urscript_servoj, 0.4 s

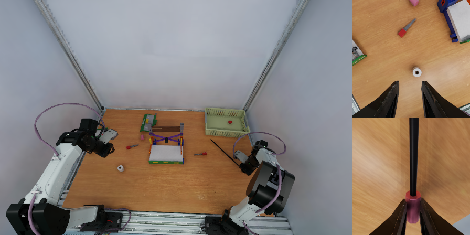R joints -30 100 62 -49 -2 -71, 269 -453 33, 4 1 -100, 65 -76 2, 16. L joints 3 78 74 -68 10 26, 288 290 201, 31 -15 -94, -42 -91 1, 30. Camera -51 -64 895, 63 2 -77, 3 -100 0
servoj([-0.5184, 1.7539, 1.0811, -0.8606, -0.0280, -1.2362]) # right
rq_move(212) # right
servoj([0.0512, 1.3546, 1.2942, -1.1942, 0.1715, 0.4586]) # left
rq_move(171) # left

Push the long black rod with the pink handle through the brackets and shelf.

servoj([-0.5184, 1.7693, 1.0759, -0.8586, -0.0318, -1.2487]) # right
rq_move(255) # right
